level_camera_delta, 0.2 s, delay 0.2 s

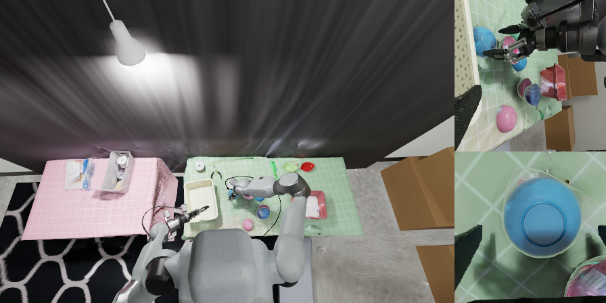R 27 1526 354, -14 99 9, 62 1 79, 99. L -141 1332 223, 81 36 46, 40 -92 2, 100. Camera 1560, -1 91 41, 100 1 0

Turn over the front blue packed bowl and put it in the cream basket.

R500526505500500499497 L500500500500500500500
